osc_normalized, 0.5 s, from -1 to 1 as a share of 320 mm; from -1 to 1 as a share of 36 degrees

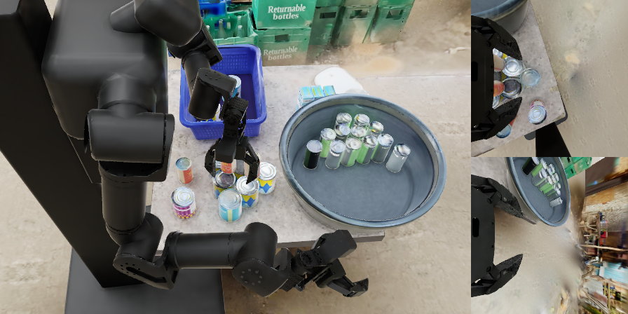R 488 -321 206, 79 23 -57, 28 -96 -1, 95. L 194 -20 141, -11 -30 -95, -93 36 -1, 95. Camera 136 -694 1222, 6 58 -81, 99 -11 0

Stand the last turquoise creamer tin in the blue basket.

[0.000, 0.000, 0.000, 0.000, 0.000, 0.000, -1.00, -0.007, -0.057, -0.120, 0.034, -0.022, -0.067, -0.99]
